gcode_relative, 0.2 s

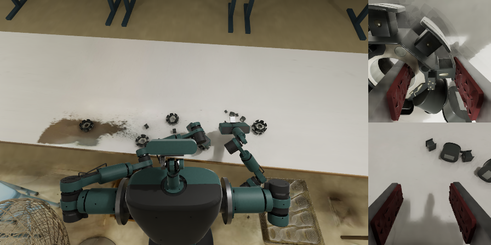R 474 -305 83, 71 2 -71, 2 -100 0, 39. L 388 -132 18, 15 -15 -98, 74 67 1, 31. Camera -111 -43 1155, 48 1 -88, -1 -100 -1

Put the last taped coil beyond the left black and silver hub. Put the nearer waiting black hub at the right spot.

T1 G91 G1 X0.0 Y0.0 Z0.0 A0.0 B0.0 C0.0 S39.4
T2 G91 G1 X0.0 Y0.0 Z0.0 A0.0 B0.0 C0.5 S42.6
